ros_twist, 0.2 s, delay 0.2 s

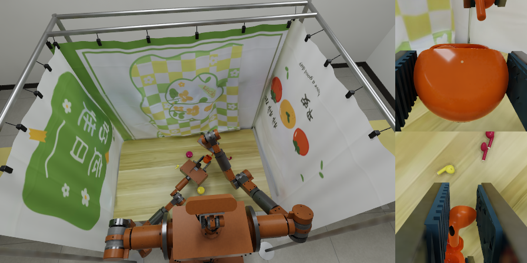R 496 -100 186, 21 -28 -94, -71 -70 5, 16. L 462 -39 141, 68 -73 -6, -73 -68 2, 48. Camera -118 41 1395, 54 -3 -84, -8 -100 -2

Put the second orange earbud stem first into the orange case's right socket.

right_twist: {linear: {x: -0.009, y: 0.022, z: -0.022}, angular: {x: 0.00, y: 0.01, z: 0.01}}
right_gripper: {position: 0.010}
left_twist: {linear: {x: 0.000, y: 0.000, z: 0.000}, angular: {x: 0.00, y: 0.00, z: 0.00}}
left_gripper: {position: 0.006}
